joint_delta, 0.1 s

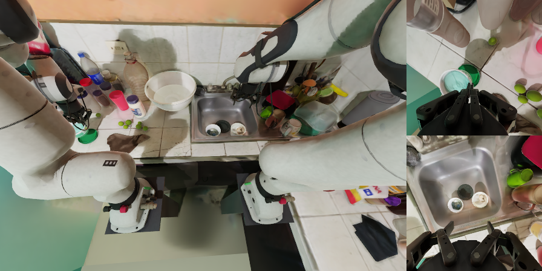R joints -13 -11 19 -150 6 138 17, 424 -262 342, 0 0 -100, -28 -96 0, 88. L joints 4 13 34 -138 9 148 -5, 369 643 270, -12 16 -98, 56 -81 -20, 3. Camera -110 6 882, 53 -5 -85, -5 -100 3

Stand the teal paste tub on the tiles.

R500500500500500500500501 L498496501497502500497497
